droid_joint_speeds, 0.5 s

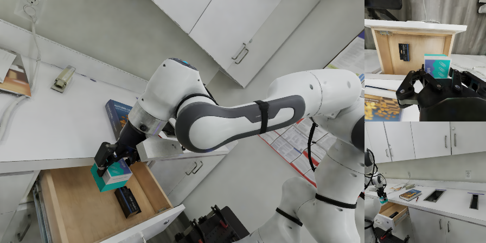R joints 46 23 0 -112 1 134 43, 425 442 43, -2 -1 -100, -2 100 -1, 70. Camera 167 750 404, 48 -83 -30, -59 -56 58

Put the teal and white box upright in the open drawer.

[0.01, 0.40, 0.00, 0.03, 0.01, 0.36, -0.01, 0.66]
